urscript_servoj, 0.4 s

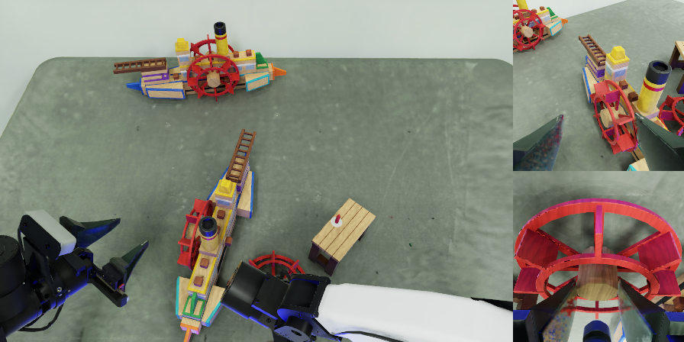R joints 66 93 53 -34 26 -119, 212 -40 47, 48 4 -88, -2 100 3, 31. L joints -13 31 29 -23 21 12, 233 184 200, 73 -54 -42, -60 -80 0, 59. Camera -7 -8 715, 57 0 -82, 1 -100 0
servoj([1.1441, 1.6197, 0.9257, -0.5879, 0.4588, -2.0814]) # right
rq_move(164) # right
servoj([-0.2337, 0.5472, 0.5082, -0.4038, 0.3637, 0.2023]) # left
rq_move(84) # left

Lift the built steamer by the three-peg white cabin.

servoj([1.0180, 1.4629, 0.8626, -0.4493, 0.3343, -1.8336]) # right
rq_move(255) # right
servoj([-0.6206, 0.7341, 0.6438, -0.5486, -0.0574, -0.1616]) # left
rq_move(97) # left
